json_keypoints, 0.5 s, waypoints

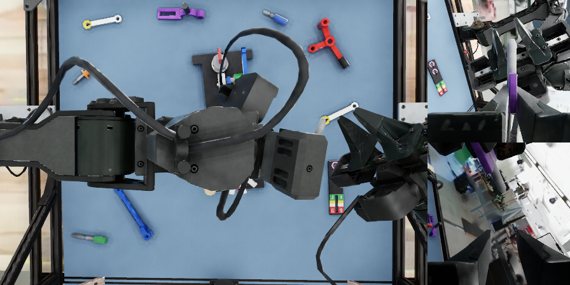R 26 -175 324, 70 72 4, 30 -35 89, 23. L -22 -108 345, -9 -91 -40, -13 -38 91, 6. Camera 4 2 697, -2 3 -100, 0 -100 -3
{"right": {"points": [-58.1, -261.3, 319.2, 19.1, -168.0, 305.4, 32.0, -182.9, 343.5]}, "left": {"points": [-10.7, 1.5, 392.7, -23.2, -113.1, 356.8, -19.9, -103.3, 333.4]}}

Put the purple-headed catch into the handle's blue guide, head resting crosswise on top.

{"right": {"points": [-58.2, -261.4, 319.0, 19.0, -168.0, 305.4, 32.1, -183.2, 343.8]}, "left": {"points": [-63.1, 24.3, 407.6, -59.9, -86.2, 359.8, -50.1, -77.5, 344.6]}}
